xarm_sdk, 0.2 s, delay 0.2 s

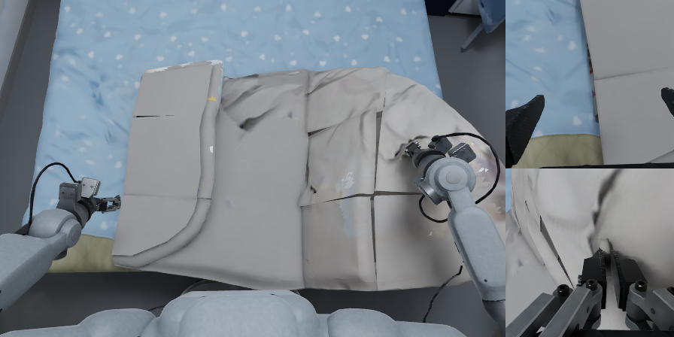R 472 -504 418, 48 -16 -87, -70 -67 -26, 11. L 357 412 341, 43 5 -90, -14 -98 -12, 96. Camera 145 -1 1367, 27 -4 -96, -1 -100 4
right.set_servo_cartesian([472.0, -503.9, 417.7, -163.4, -25.4, -53.4])
right.set_gripper_position(90)
left.set_servo_cartesian([356.5, 411.7, 340.6, -172.4, -24.7, -11.3])
left.set_gripper_position(817)

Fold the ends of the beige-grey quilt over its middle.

right.set_servo_cartesian([473.6, -495.0, 421.0, -162.2, -24.3, -52.9])
right.set_gripper_position(0)
left.set_servo_cartesian([356.5, 411.7, 340.6, -172.5, -24.7, -11.2])
left.set_gripper_position(813)
